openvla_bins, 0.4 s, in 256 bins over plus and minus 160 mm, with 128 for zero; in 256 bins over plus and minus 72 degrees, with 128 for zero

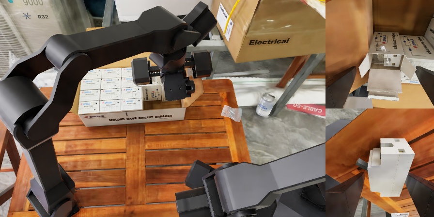R 153 193 604, 16 22 96, -88 -41 24, 56. L 23 -86 664, 3 17 99, -99 12 1, 86. Camera 636, 1 -51 -86

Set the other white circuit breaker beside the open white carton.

127 127 127 128 128 128 88 129 125 125 127 123 132 205
